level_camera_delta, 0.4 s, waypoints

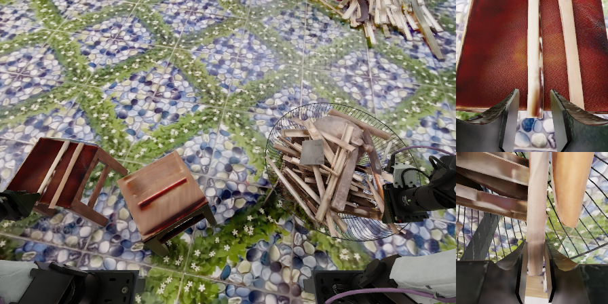R 467 665 149, -1 99 15, 100 1 5, 19. L -597 699 225, 12 40 91, 99 1 -14, 37. Camera 986, 1 88 47, 100 -2 0

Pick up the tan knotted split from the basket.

R500500500500500500481 L501493499501500499499
